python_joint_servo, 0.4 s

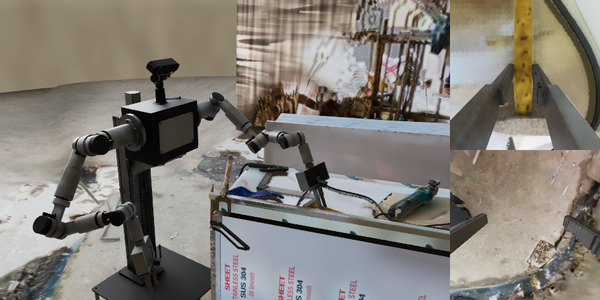R joints 104 -51 -102 -111 37 94 -19, 405 -402 -145, 33 1 -95, 62 -76 21, 92. L joints -147 -92 131 -57 -21 81 -27, 766 241 24, 44 -7 -90, -16 -99 0, 22. Torso joints 597. Base. Camera 1304 -1207 819, -55 76 -34, 81 59 0
right.servo_j([1.812, -0.884, -1.779, -1.940, 0.650, 1.642, -0.324])
right.gripper.move(0.092)
left.servo_j([-2.561, -1.612, 2.288, -0.994, -0.374, 1.408, -0.464])
left.gripper.move(0.022)
torso.move(0.597)
base.move(0.000, 0.000, 0.000)

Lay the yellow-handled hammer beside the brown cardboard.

left.servo_j([-2.576, -1.612, 2.286, -1.000, -0.377, 1.420, -0.464])
left.gripper.move(0.055)
